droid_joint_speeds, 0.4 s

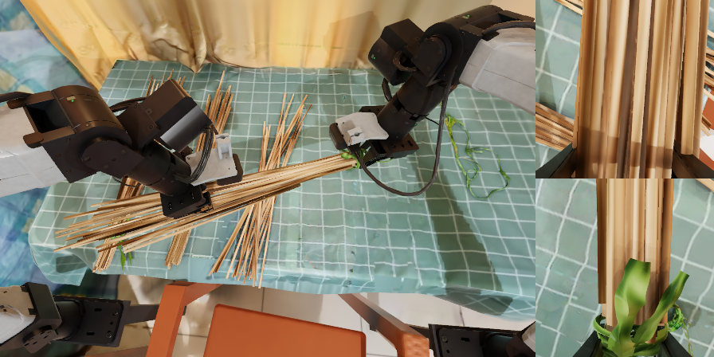R joints 29 119 106 -77 -17 -82, 326 -158 126, -13 27 -95, 93 37 -2, 29. L joints -47 94 77 -60 5 20, 227 139 132, 9 -22 -97, -92 -39 0, 48. Camera 61 -6 564, 43 6 -90, 7 -100 -4

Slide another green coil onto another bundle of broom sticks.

[0.03, -0.01, -0.02, 0.03, 0.01, 0.03, 1.00, 0.00, 0.00, 0.00, 0.00, 0.00, 0.00, 0.95]
